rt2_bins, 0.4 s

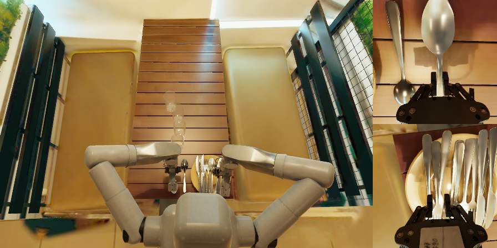R 247 -135 106, -17 1 -99, 3 100 0, 18. L 263 120 35, -18 -1 -98, -9 100 1, 10. Camera 68 54 1231, 39 0 -92, 4 -100 1

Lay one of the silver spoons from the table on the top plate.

0 128 128 128 128 128 128 192 128 128 139 128 128 128 255
